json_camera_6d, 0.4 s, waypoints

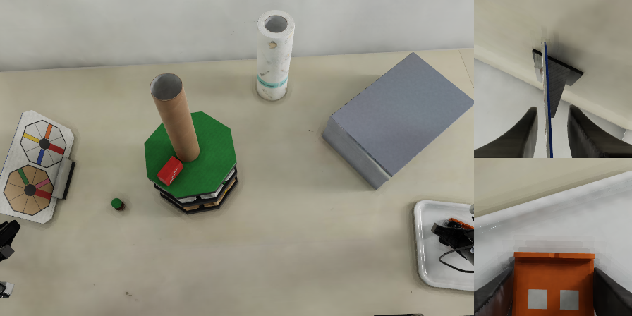R 518 175 840, 25 -12 96, 90 40 -18, 61. L -497 155 792, 27 -58 76, -89 15 43, 23. Camera 865, -2 -39 -92
{"right": {"position": [0.518, 0.175, 0.840], "rotation": [0.365, -0.907, -0.209, 0.897, 0.402, -0.181], "gripper": 0.061}, "left": {"position": [-0.497, 0.155, 0.792], "rotation": [0.369, 0.798, 0.476, -0.888, 0.152, 0.434], "gripper": 0.023}}

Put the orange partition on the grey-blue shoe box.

{"right": {"position": [0.516, 0.161, 0.799], "rotation": [0.331, -0.885, -0.327, 0.896, 0.403, -0.184], "gripper": 0.020}, "left": {"position": [-0.497, 0.155, 0.792], "rotation": [0.371, 0.797, 0.476, -0.888, 0.153, 0.434], "gripper": 0.024}}
